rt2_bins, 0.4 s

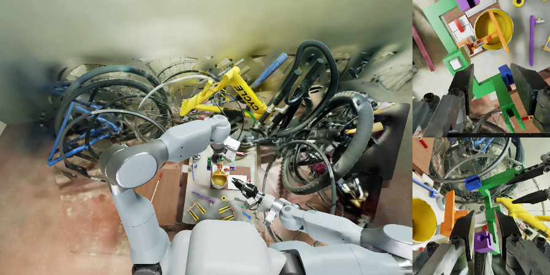R 326 -81 245, 57 80 -17, 37 -7 93, 22. L 411 -3 277, -7 -6 -100, -90 43 4, 38. Camera 79 34 1187, 46 3 -89, 5 -100 -1

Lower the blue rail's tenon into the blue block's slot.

0 128 128 128 128 128 128 195 105 139 108 148 131 74 158
